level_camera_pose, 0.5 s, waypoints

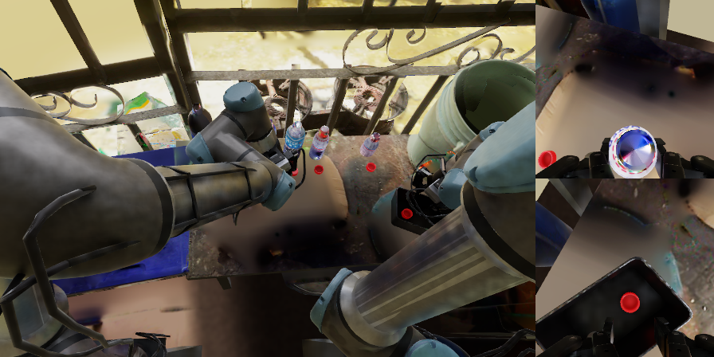R 481 766 336, 0 100 0, -58 0 82, 45. L 75 749 369, 33 93 -18, -84 20 -51, 45. Camera 867, 5 89 46, 100 -5 0
R620692334500600500442500582045 L519687342533593482416520449045

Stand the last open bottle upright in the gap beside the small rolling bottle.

R621691334500600500443500582045 L562687369535594505484511402005
